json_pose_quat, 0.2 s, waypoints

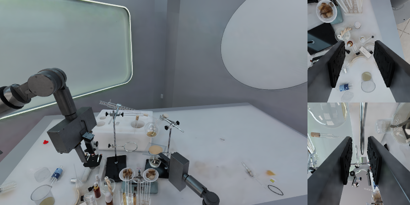R 658 -28 144, 76 64 -7, -11 1 -99, 18. L 469 271 337, -2 -14 -99, -98 19 0, 37. Base. Camera 49 4 779, 90 2 -44, 3 -100 1
{"right": {"position": [0.658, -0.028, 0.144], "rotation": [0.628, -0.651, 0.336, -0.263], "gripper": 0.018}, "left": {"position": [0.469, 0.271, 0.337], "rotation": [0.053, 0.636, -0.769, 0.046], "gripper": 0.037}, "base": [0.000, 0.000, 0.000]}

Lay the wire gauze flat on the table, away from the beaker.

{"right": {"position": [0.662, -0.026, 0.144], "rotation": [0.627, -0.652, 0.336, -0.263], "gripper": 0.013}, "left": {"rotation": [0.051, 0.639, -0.766, 0.049], "gripper": 0.034}}
